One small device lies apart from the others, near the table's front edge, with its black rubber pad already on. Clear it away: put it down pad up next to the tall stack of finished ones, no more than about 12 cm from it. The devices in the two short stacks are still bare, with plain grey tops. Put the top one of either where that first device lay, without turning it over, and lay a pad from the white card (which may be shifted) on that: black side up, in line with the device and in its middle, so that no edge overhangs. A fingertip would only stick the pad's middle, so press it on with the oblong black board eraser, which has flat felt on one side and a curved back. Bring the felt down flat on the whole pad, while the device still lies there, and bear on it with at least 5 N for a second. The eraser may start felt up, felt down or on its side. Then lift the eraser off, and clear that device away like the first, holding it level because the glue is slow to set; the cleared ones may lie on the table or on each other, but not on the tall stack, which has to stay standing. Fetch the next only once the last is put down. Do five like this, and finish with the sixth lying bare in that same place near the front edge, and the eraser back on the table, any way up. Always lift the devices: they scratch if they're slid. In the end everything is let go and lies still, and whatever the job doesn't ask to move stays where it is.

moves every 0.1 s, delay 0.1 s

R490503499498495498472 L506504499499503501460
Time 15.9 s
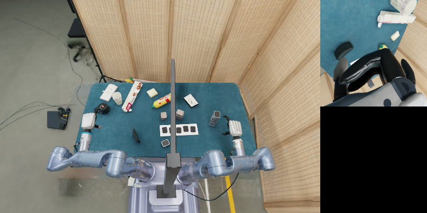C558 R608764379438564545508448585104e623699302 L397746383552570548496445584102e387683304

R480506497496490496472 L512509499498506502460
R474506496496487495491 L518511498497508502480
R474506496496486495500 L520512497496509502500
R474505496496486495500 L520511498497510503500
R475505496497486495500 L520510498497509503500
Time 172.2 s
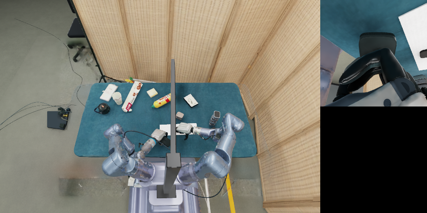C558 R537796371473582449411499546070e595695348 L505800364551581473547500588046e434720349

R510499501 L505509499499498499490
R506500501 L503505500
R502500500 L502504500
L501504500
L500505498
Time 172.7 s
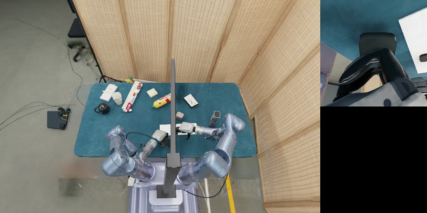C558 R539796372473582449411499546070e596694347 L507802364552581473546500589046e436722348

L499506497
L498507496
L497507495
L497507495e495504495
L497506496e496503496
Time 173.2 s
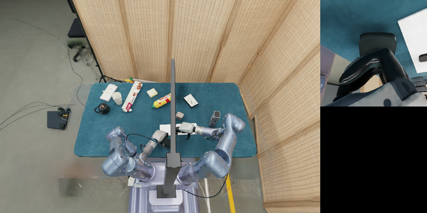C558 R539796371473582449411499546070e596694347 L507803364554580475546498589046e436724347

L497506496
L497506495
L497506495
L497506496
L497506496
L497506495
L497506495
L497506496
L497506496
L497506496
L497506496
L497506496
L497506495
L497506496
L497506496
L497506496
L498504497
L498502498
L498500499
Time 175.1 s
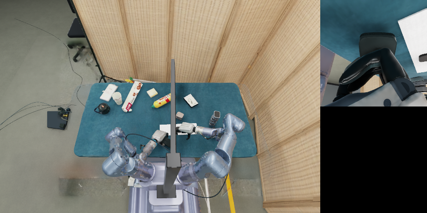C558 R539796371473582449411499546070e596694347 L507803364554580474546498589046e435724346

L499497501
L499494501
L500492501
L497484502
L495477504
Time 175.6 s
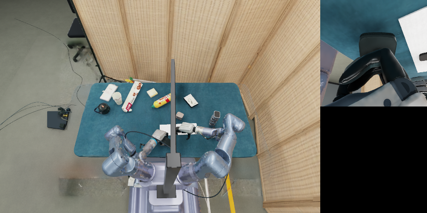C558 R539796371473582449411499546070e596694347 L506799364552581472546500589046e433720348

R492500498501500499500 L483481512
R483500496502500498500 L473488517
R480499497 L472493516
R475497497502501499500 L474497513
R468497494505500498500 L471500514
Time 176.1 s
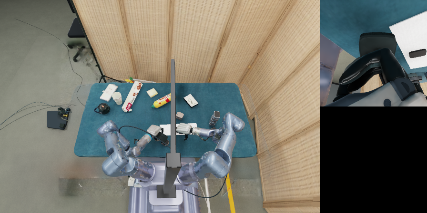C558 R533796370476585453411501546070e595694348 L495793371553580473546500589046e425710350

R464495491503500499500 L469502516
R464496492502501499500 L470502516
R464497493503501499500 L472502514
R466498491502501500500 L475502513
R476498493 L483502508
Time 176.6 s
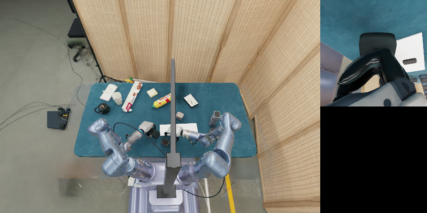C558 R518795367480590460411500546070e592696350 L482793378553580473545500589046e417702349

R481501495500500500500 L486501507
R484504497502500499500 L486500506
R484505496 L486500506
R487504497501500500500 L489500505
R489503499 L491500504
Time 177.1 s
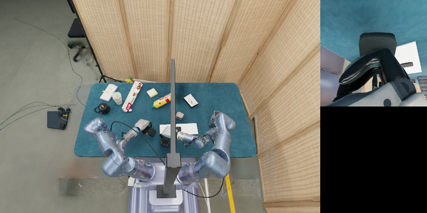C558 R510797365481591463411500546070e586701352 L475793382553580473546500589046e414699348

R493501498 L495500502
R496503499 L498501500
R497505500
R497507499501500500500
R498505499
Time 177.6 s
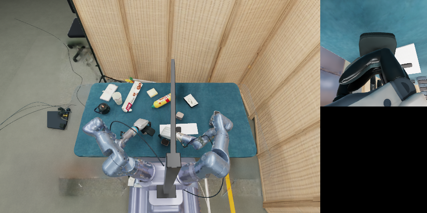C558 R508798365481591464411500546070e585703352 L474793383553581473546500589046e413698348

R498504499
R499504500
R499503499
hold
hold
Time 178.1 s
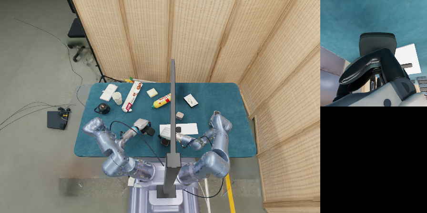C558 R508800365481591464411500546070e584705351 L473793383553581473546500589046e413698348

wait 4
R500508500
R500516500
R500521499
R499522499
R500516499500499500494
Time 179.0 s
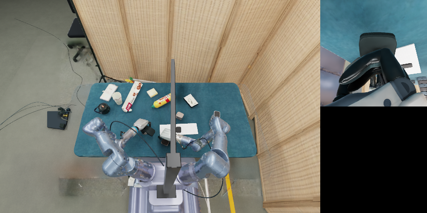C558 R507806365481591464411499546070e583710350 L473793383553581473546500589046e413698348

R500509499500499500494
R500504500500500499490
R500502499500500499491
R499500499499500500492
R499499499500500500495
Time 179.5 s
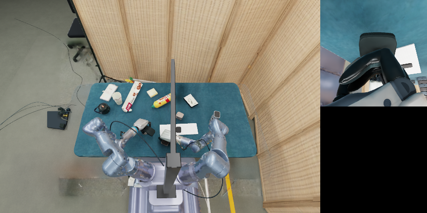C558 R508810365481591463411500546058e582713349 L473793383553581473546500589046e413698348

R499499500500500500493
R499499500500500501495
R499500501500500500486
R500500501500500500486
R499495500500500500486
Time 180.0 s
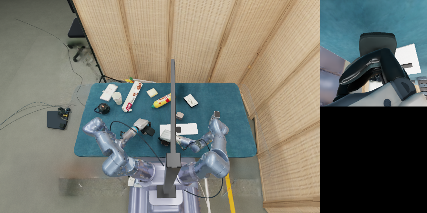C558 R508810365481591463411500546057e582712349 L473793383553581473546500589046e413698348

R500491500
R502483495500502501490
R505478489500504500490
R512479481500508500490
R519482478499510501490
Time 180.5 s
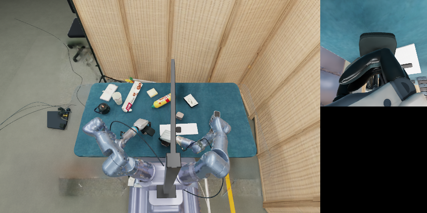C558 R509802360480592466413500550057e586709349 L473793383553581473546500589046e413698348

R523485476498510501490
R515490486500506500490
R519491490500507500490
R528489489500509500490
R533489486499510500490
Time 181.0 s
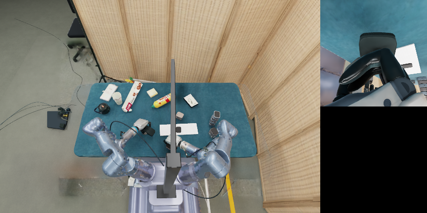C558 R520796351475591468421500561057e594710344 L473793383553581473546500589046e413698348

R522492491500506500490
R524493494500506500490
R531492494500508500490
R537492494500509500490
R524494496500506500490
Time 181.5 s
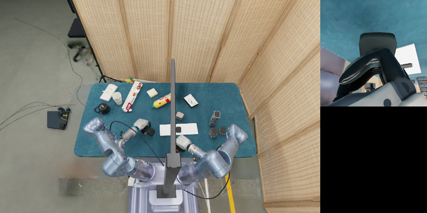C558 R534791347470591471430500571057e604708336 L473793383553581473546500589046e413698348

R525496498500506499490
R531494498500508500490
R539495499500509500490
R526496499500506500490
R527497501501506499490
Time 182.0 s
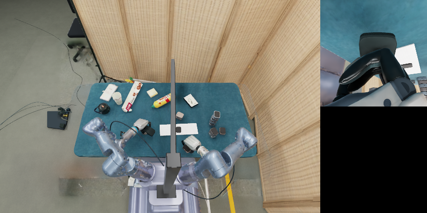C558 R548789346467591475439500579057e612702329 L473793383553581473546500589046e413698348

R532496502500508500490
R539497503500509499490
R527498502501505499490
R527499503501505499490
R532498505500508499490
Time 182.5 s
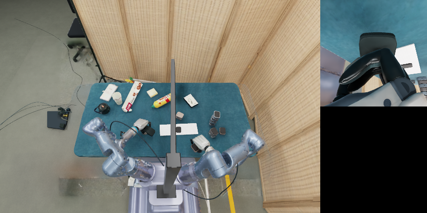C558 R562788347463591479449499586057e616697324 L473793383553581473546500589046e413698348

R539498507500509498490
R526499504500506499490
R527500505501506499490
R532500507500508500490
R539500510500509499490
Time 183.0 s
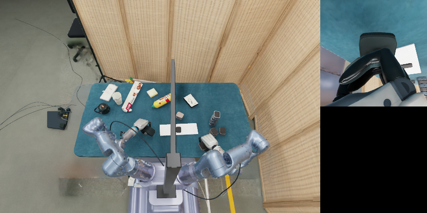C558 R575787350461591483460500592057e618693322 L473793383553581473546500589046e413698348

R526500506500505499490
R526501507500505498490
R530501510500508499490
R537502513501509499490
R525501508500506500490
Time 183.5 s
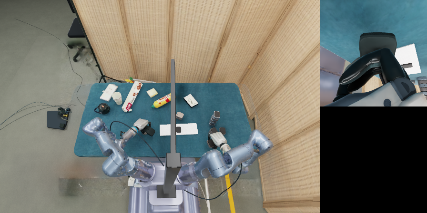C558 R592788356459591489474500597057e619689321 L473793383553581473546500589046e413698348

R525502510500506499490
R529503515500508499490
R535503518501509499490
R523502512500505499490e501498497
R521504514500505499490
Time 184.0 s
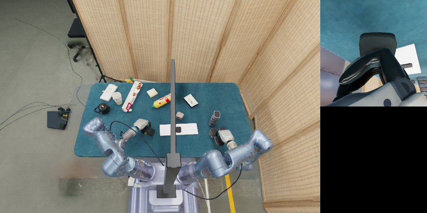C558 R605789362459591494486500599057e619688321 L473793383553581473546500589046e413698348

R525506519500508500490
R530507522500509499490
R518505515500505500490
R515507518500506500490
R516511525500508500490
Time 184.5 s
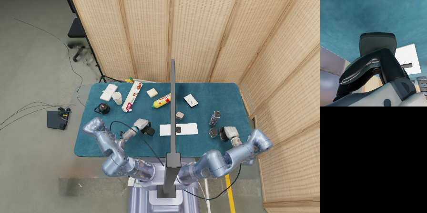C558 R616793371459591499498501600057e618689322 L473793383553581473546500589046e413698348

R517511529501508500490
R511507520500505500490
R505508517500505500490
R502509519500505500490
R500508518500505501490
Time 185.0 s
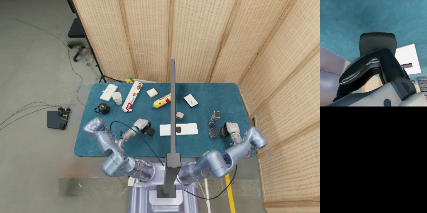C558 R622797382460591503509500600057e616693326 L473793383553581473546500589046e413698348

R501506515501504501490
R501505512500503500490
R500504508
R499504506
R500506504501501500490
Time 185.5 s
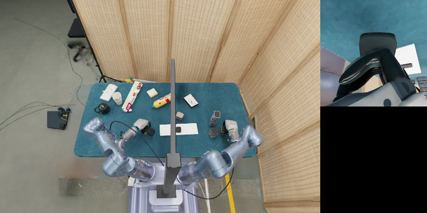C558 R622800387460591505514500599057e614696329 L473793383553581473546500589046e413698348

R499507504
R500506503
R501505501
R501505500
R501503499
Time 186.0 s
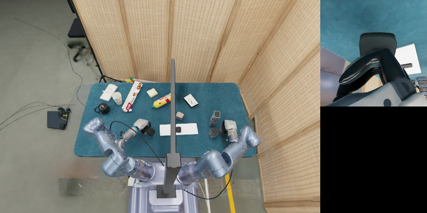C558 R622803388460591506514500599057e613699329 L473793383553581473546500589046e413698348

hold
hold
hold
hold
R500500500500501500514
hold
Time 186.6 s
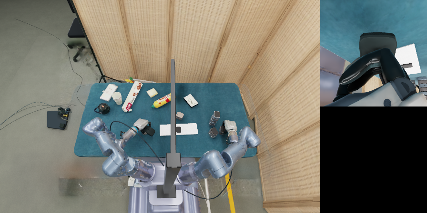C558 R622803388460591506515500599057e613700329 L473793383553581473546500589046e413698348

R500500500500501500516
R500500501500500500510
R499496500500500500509
R499491500500500500507
R501481501500500500505
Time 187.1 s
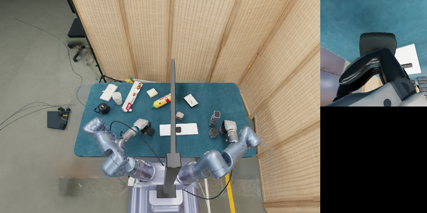C558 R621802388459591506515500599069e613697329 L473793383553581473546500589046e413698348

R503473502
R498478492500497498505
R492486481500494497505
R482492475499491497500
R477492476499490497500
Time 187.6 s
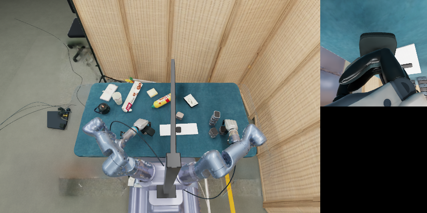C558 R618793384461592504508500600070e615690328 L473793383553581473546500589046e413698348

R475493478500490497500
R473494483500491497500
R470495488500491497500
R466495491500490497500
R479497495500494498500
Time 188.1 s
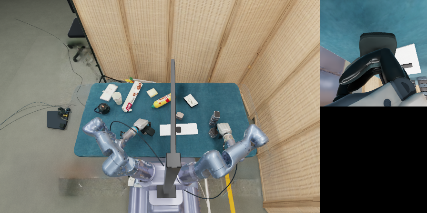C558 R602790374468595496488500599070e615688328 L473793383553581473546500589046e413698348

R478499498500494499500
R472498500500491497500
R462498500500489498500
R477499500500494499500
R478499502501494499500
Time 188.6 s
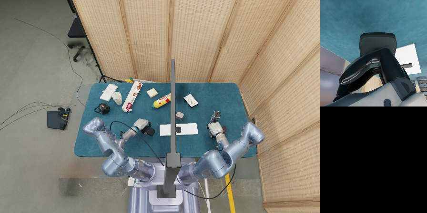C558 R588789374471596492475500597070e612689332 L473793383553581473546500589046e413698348

R471499506501491497500
R462499507501489497500
R477499505500494499500
R478500506500494499500
R473501510501492497500
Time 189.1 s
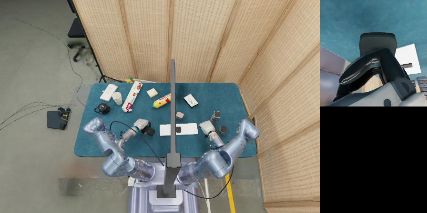C558 R576788377478597491461500592070e608691337 L473793383553581473546500589046e413698348

R464500512501490498500
R478501507500494499500
R479501509501493498500
R475502514501491497500
R467501518501489498500
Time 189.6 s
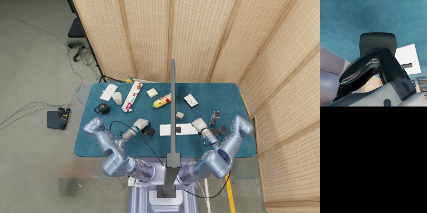C558 R563789382482598490449500586070e603691342 L473793383553581473546500589046e413698348

R481501511501494498500
R482502512501494498500
R477503518501491497500
R470502523502489497500
R482502513501494499500
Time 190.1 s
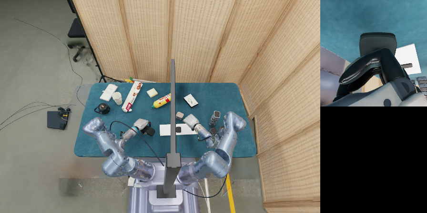C558 R551789391488599490436500577070e595691348 L473793383553581473546500589046e413698348

R485503515501494499500
R482505523502491497500
R477503529503488497500
R486502516501493498500
R492504519502493498500
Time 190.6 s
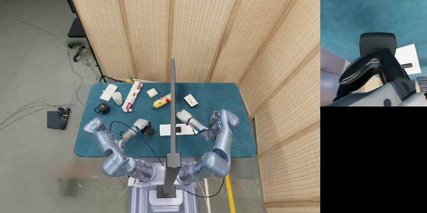C558 R541790401492599492426500567070e588691352 L473793383553581473546500589046e413698348

R491507528502491498500
R491506532503490497500
R493504520502493497500
R498504516502494497500
R501505516501494498500
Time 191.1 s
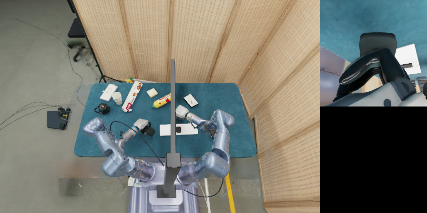C558 R537792413495600494418499557070e583694354 L473793383553581473546500589046e413698348

R504505516502494498500
R503504512502495498500
R502504510502496498500
R502503507501497499500
R501503505
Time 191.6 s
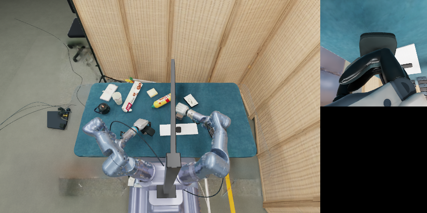C558 R538794420497600496414500551070e581698354 L473793383553581473546500589046e413698348

R502503506501498499500
R503504506501498499500
R503503504
R502504501
R501505499
